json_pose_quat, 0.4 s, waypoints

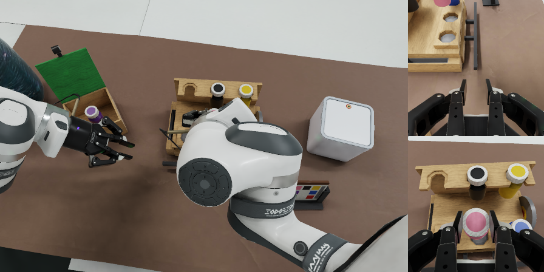R 509 32 210, 71 1 -70, 1 -100 0, 38. L 415 250 122, 5 -74 -67, -100 -7 0, 32. Camera 181 24 777, 42 4 -91, 13 -99 1
{"right": {"position": [0.509, 0.032, 0.210], "rotation": [0.003, -0.923, -0.006, -0.385], "gripper": 0.038}, "left": {"position": [0.415, 0.250, 0.122], "rotation": [0.276, 0.667, -0.625, 0.297], "gripper": 0.032}}

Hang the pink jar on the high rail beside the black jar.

{"right": {"position": [0.546, 0.106, 0.205], "rotation": [0.007, -0.924, -0.005, -0.383], "gripper": 0.000}, "left": {"rotation": [0.276, 0.666, -0.626, 0.297]}}
